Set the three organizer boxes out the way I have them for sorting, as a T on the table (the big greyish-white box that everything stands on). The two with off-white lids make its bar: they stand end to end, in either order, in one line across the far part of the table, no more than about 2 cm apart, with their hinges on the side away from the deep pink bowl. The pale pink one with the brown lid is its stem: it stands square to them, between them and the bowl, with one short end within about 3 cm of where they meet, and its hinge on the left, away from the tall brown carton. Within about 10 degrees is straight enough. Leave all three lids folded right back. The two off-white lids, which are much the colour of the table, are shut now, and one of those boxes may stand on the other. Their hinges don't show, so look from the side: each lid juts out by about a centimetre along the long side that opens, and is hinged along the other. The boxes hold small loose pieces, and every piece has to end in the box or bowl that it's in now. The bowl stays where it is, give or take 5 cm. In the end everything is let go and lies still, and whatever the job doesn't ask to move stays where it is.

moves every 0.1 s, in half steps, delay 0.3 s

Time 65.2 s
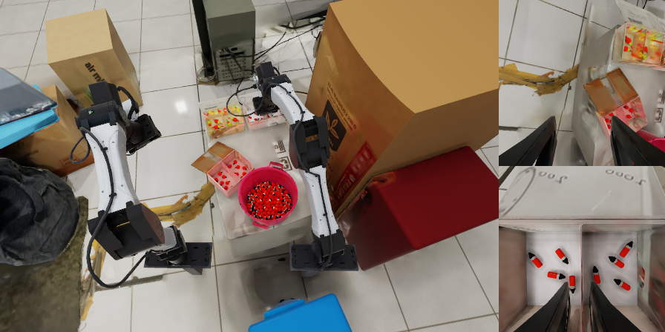C561 R508717432488592536595500531021 L424672369509590543588472539051

R481472410491486490500
R479472412491486490505
R479468417493486489505
R482468416493486489500
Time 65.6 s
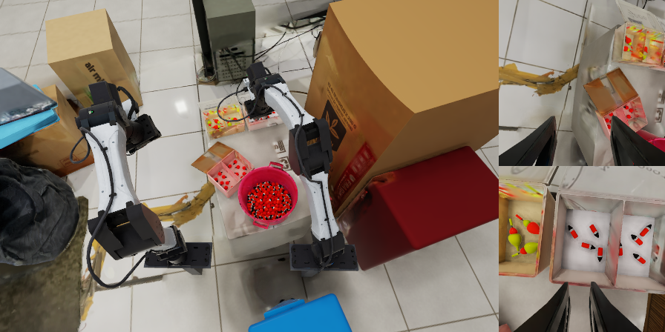C561 R501710419487594533592499539021 L424672369509590543588472539051

R482468414493484489500
R483470411493484489500
R484472413493486489500
R483474411491486490500
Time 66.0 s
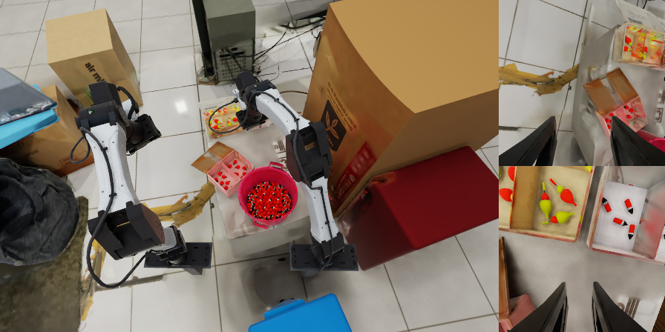C561 R494710407488596526588498548026 L424672369509590543588472539051

R483474409491486490500
R486476413491486490500
R487480410489486490500
R488484412489488490500
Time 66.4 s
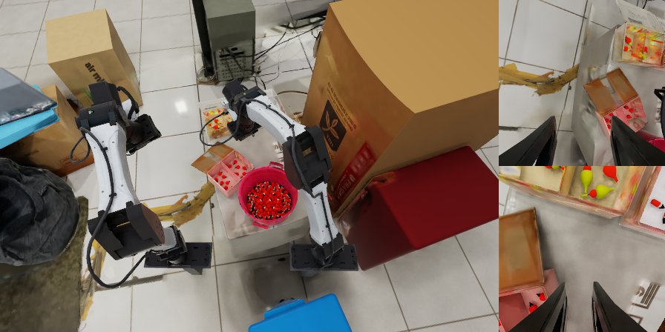C561 R488709395489597520582498557026 L424672369509590543588472539051

R491488416489488490500
R501486438492494492500
R505486447492496494500
R509488454495498495500
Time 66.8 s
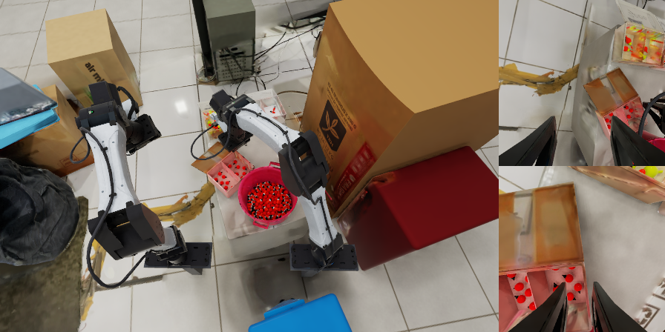C561 R481709383490598514576498565026 L424672369509590543588472539051

R507490455495498495500
R505490455495498497500
R505486462
R508484467496502499500
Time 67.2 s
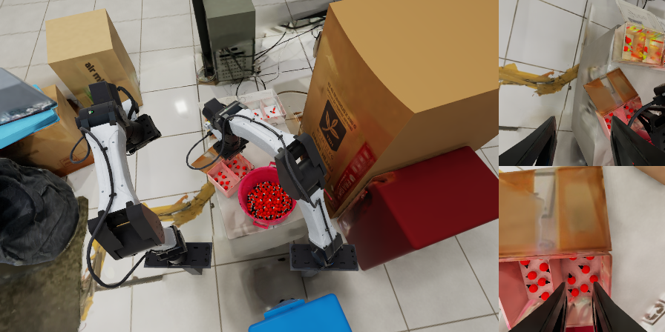C561 R479711376493599510572498569026 L424672369509590543588472539051

R506482474498502500500
R504480474498500500500
R506482474
R508484473496500499500
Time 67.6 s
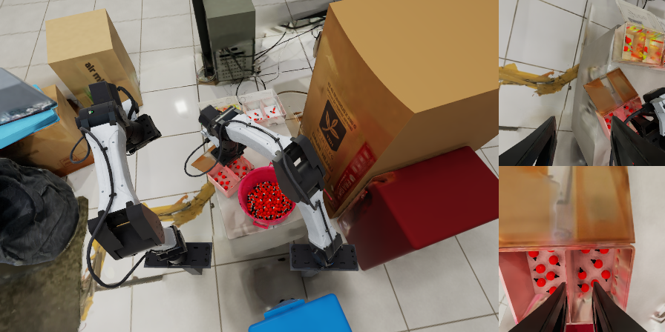C561 R478712371494600508571498571026 L424672369509590543588472539051

R511482479
R512480484
R515480486
R515480486
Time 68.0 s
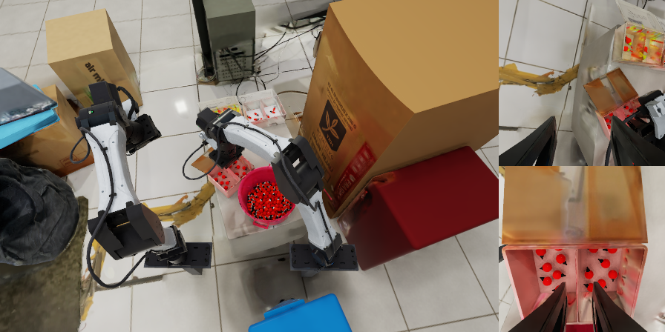C561 R476713369494600507569499572026 L424672369509590543588472539051

R515480486
R515480486
R513482488
R510486491
R507496494
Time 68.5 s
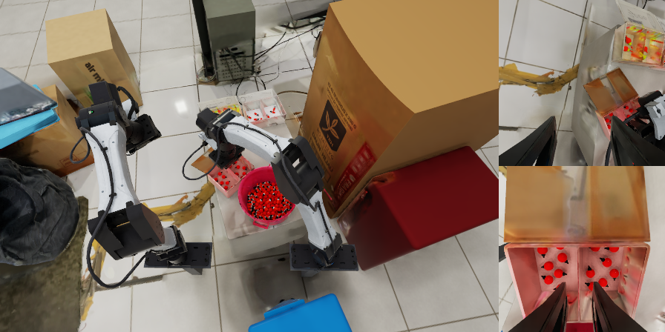C561 R476712368494600506569499572026 L424672369509590543588472539051

R505504497
R502506500
hold
hold
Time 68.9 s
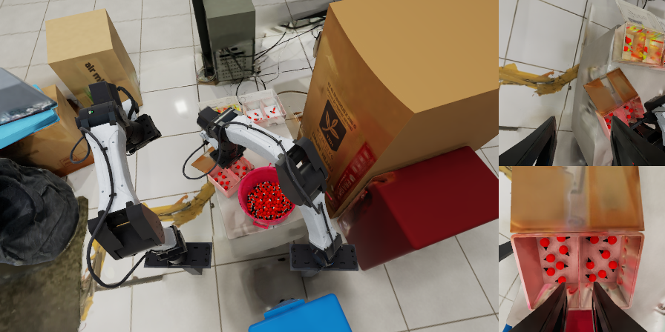C561 R478710367494600506570500571026 L424672369509590543588472539051

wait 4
R497522503
R493536504
R493548504
R490548502
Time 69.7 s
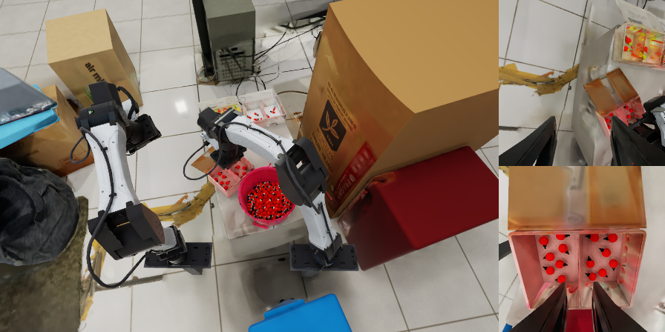C561 R478710367495600506570500571026 L424672369509590543588472539051

R491540504
R490540502
R492540502
R494544500
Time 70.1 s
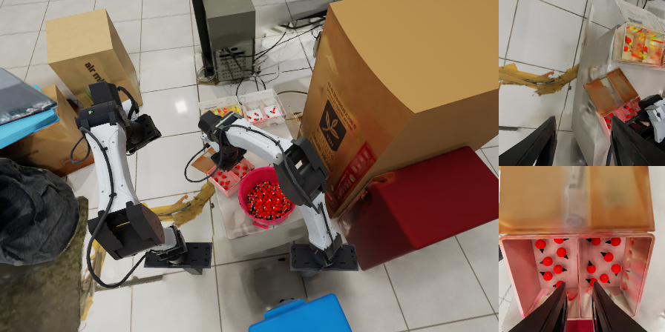C561 R478714367494600506570500571026 L424672369509590543588472539051

R496546499
R496544499
R496542499
R496538499
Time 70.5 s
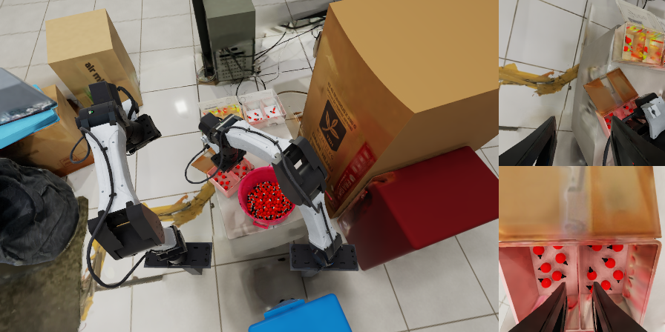C561 R477716368493600507570500571026 L424672369509590543588472539051

R496532499
R498528499
R497526497
R499526496
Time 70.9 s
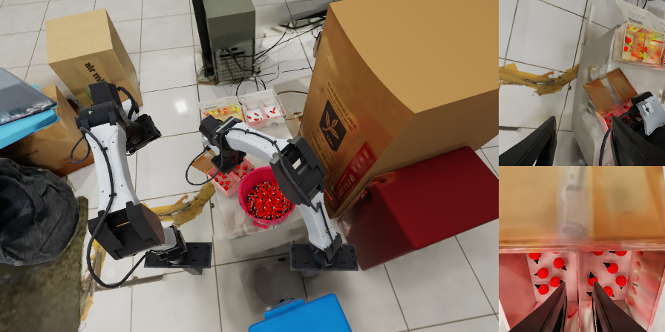C561 R477719368493599507570500571026 L424672369509590543588472539051

R499526496
R499522496
R500514498
hold
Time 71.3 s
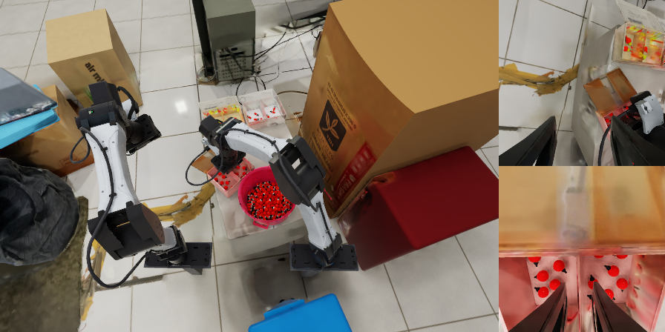C561 R477720368493600507570500571026 L424672369509590543588472539051

hold
hold
hold
R502498500500498500474
